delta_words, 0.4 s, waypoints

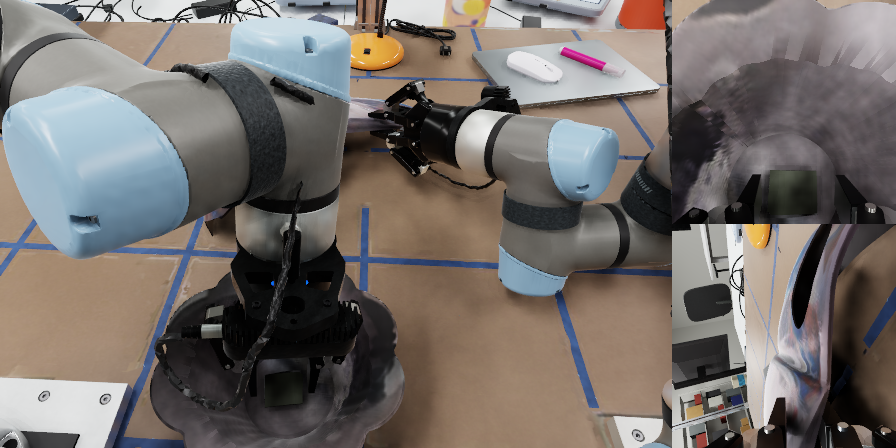R 61 394 572, -61 34 71, 13 93 -34, 22. L -56 432 189, -9 96 -26, -99 -12 -11, 51. Camera 481, -1 73 68, 100 1 0

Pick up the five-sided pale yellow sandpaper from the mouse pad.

R close 22 L right 1 up 25 away 3 tipnear 2 tipleft 1 close 1
